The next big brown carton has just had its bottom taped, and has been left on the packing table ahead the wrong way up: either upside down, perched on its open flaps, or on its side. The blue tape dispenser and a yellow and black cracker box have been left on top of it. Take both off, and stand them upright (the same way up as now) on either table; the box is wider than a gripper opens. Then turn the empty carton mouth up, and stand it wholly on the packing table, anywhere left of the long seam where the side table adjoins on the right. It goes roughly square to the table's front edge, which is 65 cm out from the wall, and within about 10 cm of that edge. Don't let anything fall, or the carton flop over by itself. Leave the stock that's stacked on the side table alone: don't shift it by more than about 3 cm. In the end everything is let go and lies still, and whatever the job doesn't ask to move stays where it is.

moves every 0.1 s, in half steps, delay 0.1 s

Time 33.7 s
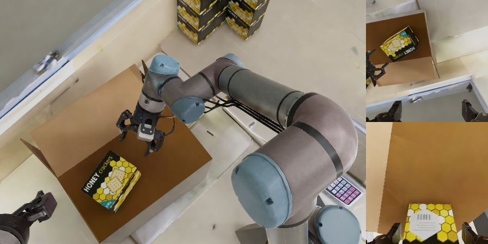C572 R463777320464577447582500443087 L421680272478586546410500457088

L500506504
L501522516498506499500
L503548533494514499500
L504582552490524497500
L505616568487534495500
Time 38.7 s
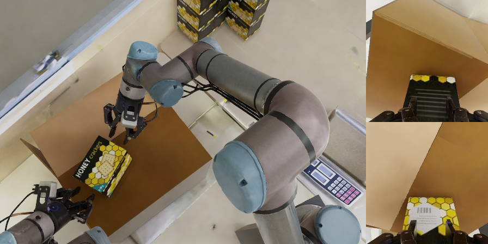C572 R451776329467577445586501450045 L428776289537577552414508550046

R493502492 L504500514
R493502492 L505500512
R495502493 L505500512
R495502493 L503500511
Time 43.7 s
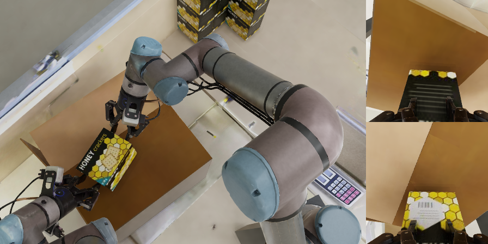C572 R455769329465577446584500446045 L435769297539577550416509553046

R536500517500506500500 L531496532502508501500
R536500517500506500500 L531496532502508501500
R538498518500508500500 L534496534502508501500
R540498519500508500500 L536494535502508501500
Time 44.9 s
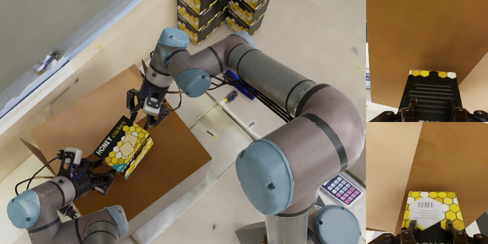C572 R469768338461577450579500439045 L446769307543577546421509561046

R543500518500508500500 L539494534502508501500
R543500518500508500500 L539494534503508499500
R543500518497508501500 L538494536503508499500
R537500515497506501500 L533494531501508498500
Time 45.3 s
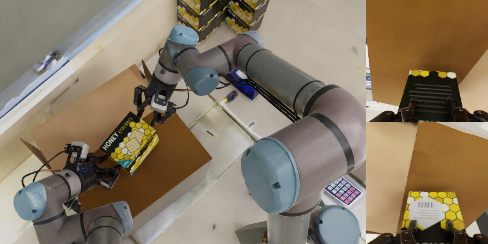C572 R474768340459577451577501436045 L450769311545577545423508563046

R537500515497506501500 L533494531500508500500
R537500515498506499500 L536494530500508500500
R539500516500508500500 L538494531500508500500
R541500517500508500500 L538496531502508501500
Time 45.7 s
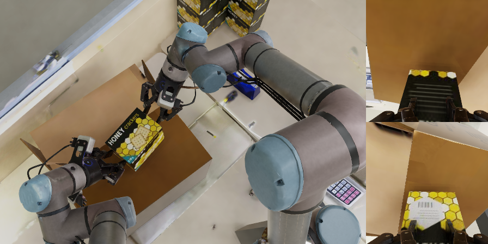C572 R478768343458577452575500434045 L454769314546577543425509565046

R543500516500508500500 L539496532502508501500
R543500516500508500500 L539496532503510499500
R543498516499508502500 L540494535503510499500
R535500514499506502500 L534494529501508498500
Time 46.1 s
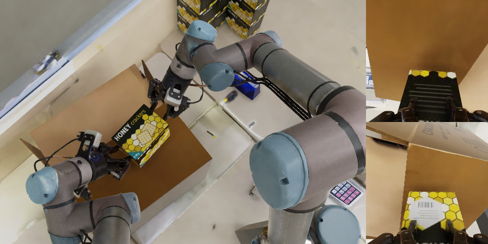C572 R484768345456577454573501432045 L458769317547577542427508568046

R535500514497506501500 L536494530501508498500
R538500513498506499500 L537496529500508500500
R540500514498508499500 L539496530500508500500
R543500514498508499500 L540496530500508500500
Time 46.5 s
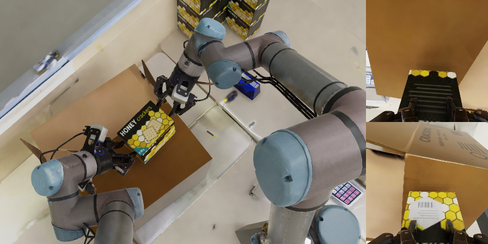C572 R488768348455577455571501430045 L462769320549577540429509570046

R544500514500508500500 L542496531502508501500
R544500514499508502500 L542496531502508501500
R544500514499508502500 L542496531503508499500
R536500513499506502500 L535496528503508499500
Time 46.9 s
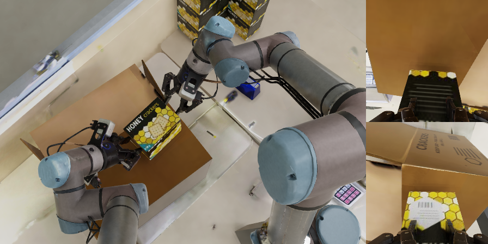C572 R494768350453577457569501427045 L466769324550578539431508572046

R536500513498506499500 L535496528501508498500
R536502513498508499500 L538496527501508498500
R541502513498508499500 L540496528500508500500
R543502514498508499500 L543496530500508500500
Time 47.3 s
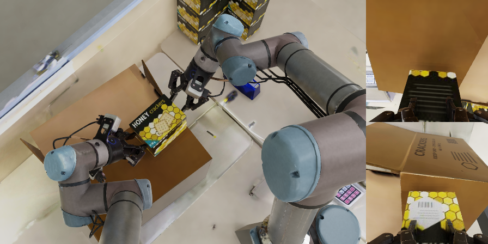C572 R498768352452577458566501425045 L470769327551577537433509574046

R545502513500508500500 L543496530500508500500
R545502513499508502500 L545498531502508501500
R545502513499508502500 L545498531502510501500
R537502511499506502500 L536498526502508501500
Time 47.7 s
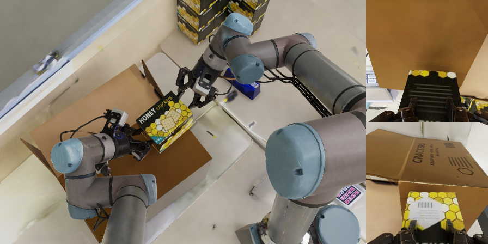C572 R504768354451577460564501423045 L475769330552577536436509576046

R536502510497506501500 L536498526501508498500
R537504511498506499500 L539498525501508498500
R540504510498508499500 L541500526501508498500
R544504512498508499500 L544498528501508498500
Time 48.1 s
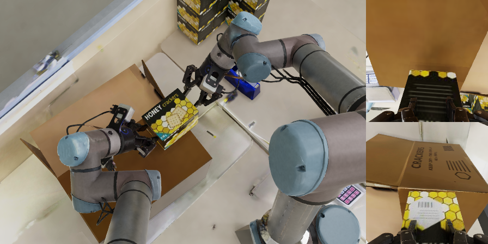C572 R508768356450577461562501421045 L479769332553577534438509578046

R544504512500508500500 L544500528500508500500
R544504512500508500500 L546498529500508500500
R544504512499508502500 L544498528500508500500
R536504508499506502500 L539498525502508501500
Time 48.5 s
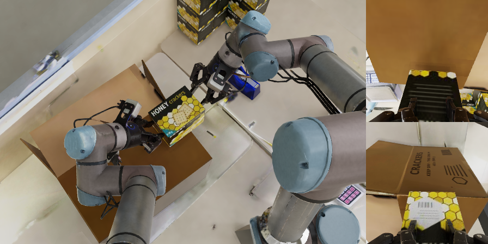C572 R514769358448577463559501419045 L484770335554577532440509580046

R535504507499506502500 L536500521503508499500
R531504505 L534500521503508499500
R529506504498506499500 L533500520503506499500
R527506505 L531500519501506498500
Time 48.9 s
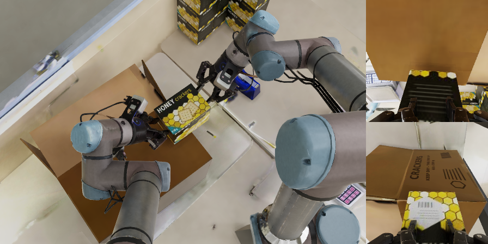C572 R518769360447577464557501418045 L487770338555577531443508582046

R525506504 L529498518
R523504503498504499500 L527498517500506500500
R521504502 L527498514
R520504501499504502500 L525498513
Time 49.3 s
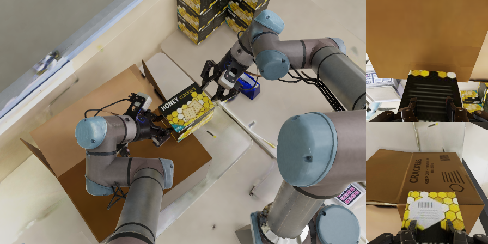C572 R521770361447577465556501417045 L490770339556577530444509582046

R518504500 L523498512
R515504501 L521498511503504499500
R513502500 L518498512
R511502501499504502500 L517498511
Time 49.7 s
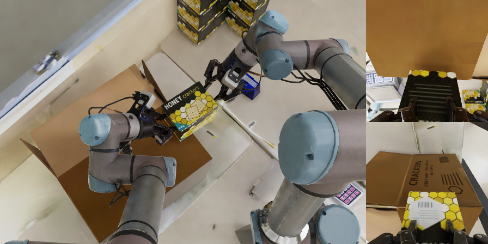C572 R523770361446577466555501416045 L492771340556578529445509583046

R509502500 L515496510
R507502499 L513496509
R507502499 L513496509500504500500
R507502499 L514496507
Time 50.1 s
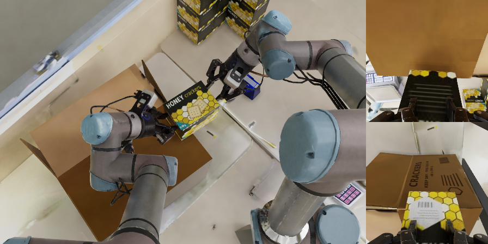C572 R525770362446577466554501416045 L493771341556577529446508584046

R507502499 L514496507
R505502498 L514498507
R506502497 L512498507
R506502497498502499500 L512498507
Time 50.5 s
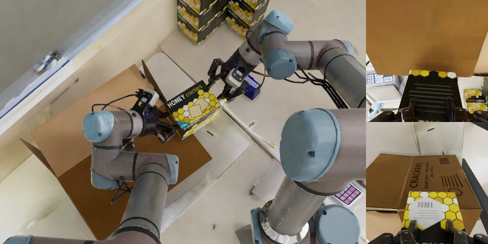C572 R526770362446577467553501415045 L494771342557578528446509584046

R506502497 L512498507
R506502497 L512496507
R506502497 L512496507
R505502498 L514496507503502499500
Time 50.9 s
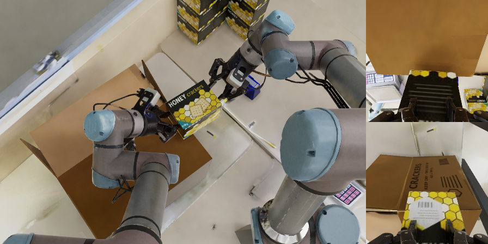C572 R527771362446577467553501415045 L495771342557578528447509584046

R504502497 L512496507
R504502497 L510496507
R502502496 L508496506
R500500496 L507496504
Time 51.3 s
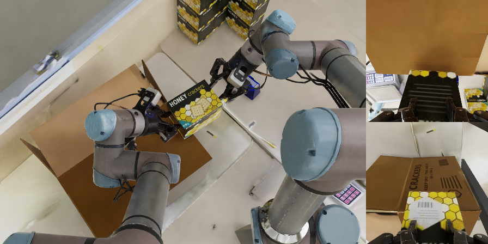C572 R527771363446577467553501415045 L495772342557577528447508584046

R500500496 L507494504
R500500496 L507494504
R498500495 L507494504
R498500495 L507494504
R510504498499504502500 L516498508500504500500
R521506502 L527500514500506500500
R531508505499506502500 L535502519500508500500
R536510508499508502500 L541504522501508498500
R541510508498508499500 L544506523501508498500
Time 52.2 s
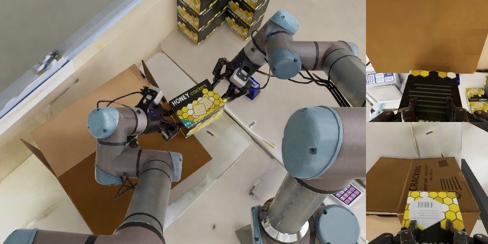C572 R530771363445577468551501414045 L498772344557578527449508585046

R543512509498508499500 L546506524501508498500
R545512508498508499500 L548506525501510498500
R536510505500506500500 L541504522503508499500
R536512505499506502500 L542504520502508501500
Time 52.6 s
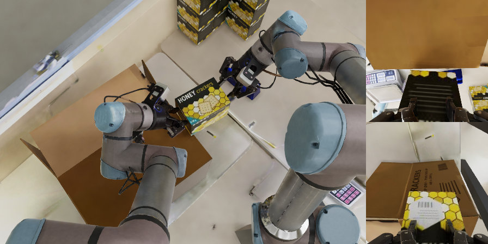C572 R536772365444577470548501412045 L502773346558577525451509587046

R536512505499508502500 L542506520502508501500
R540514505499508502500 L543508521500508500500
R542516506497508501500 L545510522500508500500
R542518506497508501500 L547510523501510498500
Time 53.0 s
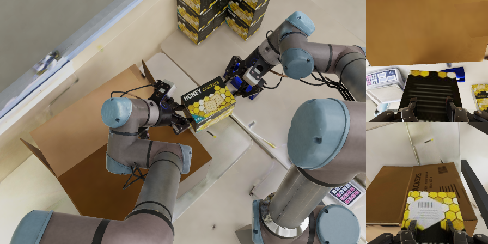C572 R540773366443577472545501411045 L507775349559578523454508588046

R544518507498508499500 L549510524501510498500
R544518507498508499500 L549510524501510498500
R536514505498506499500 L542506520501508498500
R535516503499506502500 L541508517500508500500
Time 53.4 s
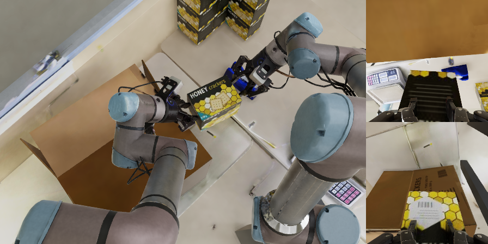C572 R546775368442577473543501409045 L511776351560577521457509590046

R535518503499506502500 L541510517500508500500
R537520504499508502500 L543512518500508500500
R538520505499508502500 L546514520501508498500
R541522504497508501500 L546514520501508498500
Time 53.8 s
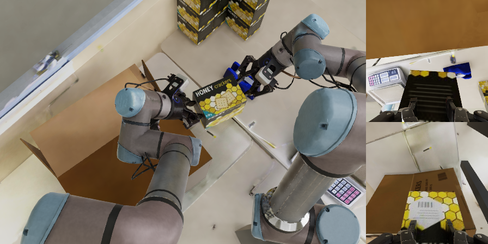C572 R550777369441577475540501408045 L515778353560578519460509591046

R543522505497508501500 L548516521501510498500
R543522505497508501500 L548514521503510499500
R533518502498506499500 L541512517503508499500
R533520502500506500500 L541512517502508501500
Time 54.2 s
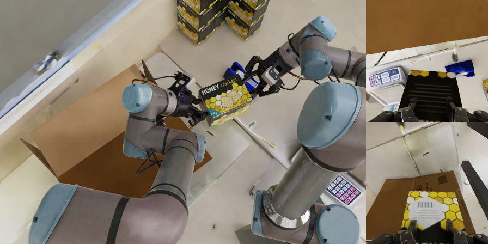C572 R555779370441577477537501407045 L520780355561577517463509592046

R533522502500508500500 L541514517500508500500
R535524503499508502500 L543516518500508500500
R538526502499508502500 L544518519500508500500
R539526503497508501500 L545518517501508498500
